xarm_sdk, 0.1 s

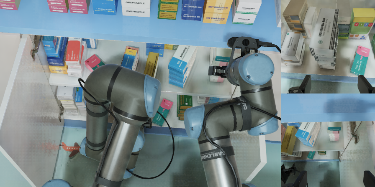R 372 -292 791, 50 0 -87, -1 -100 0, 87. L 442 17 252, 66 5 -75, 6 -100 -1, 74. Camera -280 -70 1839, 47 4 -88, 9 -100 0
right.set_servo_cartesian([371.8, -292.1, 791.1, -179.8, -29.9, -0.7])
right.set_gripper_position(847)
left.set_servo_cartesian([441.9, 16.6, 251.9, -179.6, -41.6, 3.4])
left.set_gripper_position(721)

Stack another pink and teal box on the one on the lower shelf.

left.set_servo_cartesian([444.2, 54.3, 318.6, -180.0, -41.1, 14.1])
left.set_gripper_position(717)
